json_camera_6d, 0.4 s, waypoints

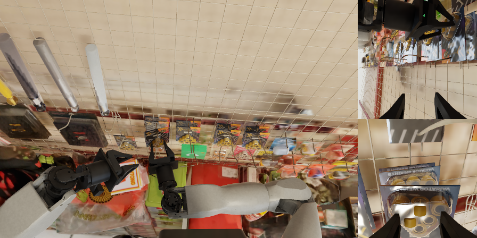R -73 93 1035, -23 -84 48, -97 20 -13, 42. L -136 125 845, 70 -15 70, -56 -73 40, 33. Camera 1434, 1 -49 -87
{"right": {"position": [-0.073, 0.093, 1.035], "rotation": [-0.011, 0.497, 0.868, -0.972, 0.199, -0.126], "gripper": 0.042}, "left": {"position": [-0.136, 0.125, 0.845], "rotation": [-0.452, 0.669, 0.589, -0.557, -0.728, 0.400], "gripper": 0.033}}

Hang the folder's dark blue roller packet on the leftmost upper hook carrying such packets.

{"right": {"position": [-0.073, 0.093, 1.035], "rotation": [-0.015, 0.496, 0.868, -0.972, 0.195, -0.129], "gripper": 0.058}, "left": {"position": [-0.137, 0.125, 0.844], "rotation": [-0.456, 0.670, 0.586, -0.553, -0.729, 0.403], "gripper": 0.035}}
